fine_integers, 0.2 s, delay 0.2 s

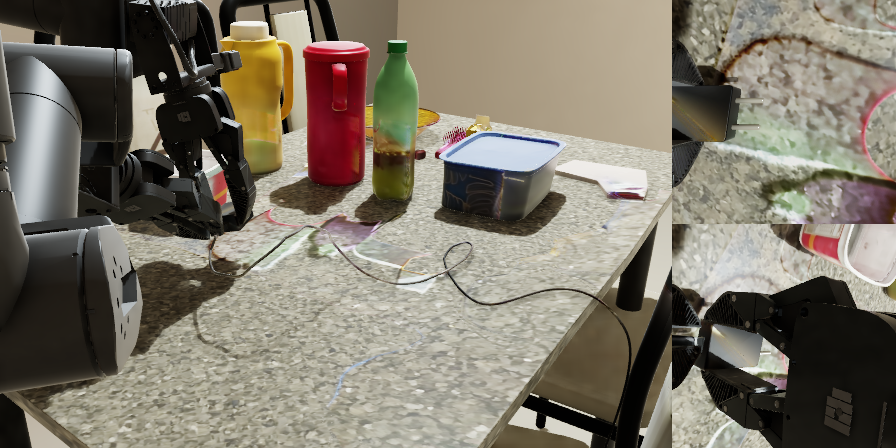R 352 -11 71, 79 10 -61, 40 -83 38, 14. L 388 3 67, 13 -21 -97, 42 -87 25, 38. Camera -141 -617 389, 71 59 -38, 64 -77 0
35160,-1084,7109,25434,8304,13015,1442,38778,270,6679,28286,6504,1133,3805

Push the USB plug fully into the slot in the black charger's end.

36423,-562,7210,25431,8276,13070,0,38515,-19,6685,28294,6371,1006,0
